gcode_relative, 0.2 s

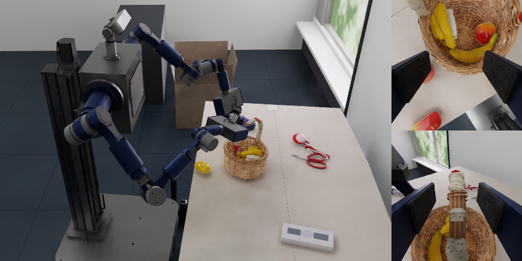R 547 19 252, 61 73 -30, 77 -64 0, 52. L 498 105 167, 27 -23 -94, -51 -86 7, 65. Camera 504 -1558 1290, -9 82 -56, 99 11 0

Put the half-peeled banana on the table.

T1 G91 G1 X0.4 Y-0.1 Z0.1 A0.0 B0.2 C0.0 S9.5
T2 G91 G1 X3.1 Y-4.6 Z-2.4 A0.4 B-0.1 C1.0 S52.6
